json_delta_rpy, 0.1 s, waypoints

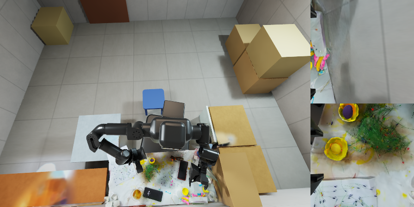R 165 -250 106, 8 4 -100, 42 -91 -1, 59. L 363 231 209, 82 -11 -57, -14 -99 0, 105. Camera 279 -93 1494, -44 -2 -90, -5 100 0

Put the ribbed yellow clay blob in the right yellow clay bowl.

{"right": {"position": {"x": 2.5, "y": -9.9, "z": 22.0}, "rotation": {"roll": 0.3, "pitch": -0.8, "yaw": 0.3}}}
